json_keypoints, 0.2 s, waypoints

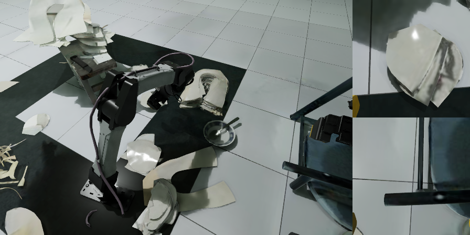R 259 -330 298, 46 -5 -89, -10 -99 0, 93. L 439 277 123, 29 63 -72, 96 -23 19, 93. Camera -116 -7 701, 61 21 -77, 32 -95 -1
{"right": {"points": [204.6, -324.3, 405.0, 265.1, -273.8, 298.3, 253.8, -386.4, 298.6]}, "left": {"points": [404.2, 202.0, 209.8, 493.0, 264.5, 133.8, 385.4, 290.2, 112.6]}}

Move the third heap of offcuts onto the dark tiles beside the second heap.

{"right": {"points": [204.6, -324.3, 405.0, 265.0, -273.8, 298.3, 253.7, -386.4, 298.6]}, "left": {"points": [407.0, 202.2, 203.7, 495.9, 267.3, 129.5, 387.3, 293.8, 109.6]}}
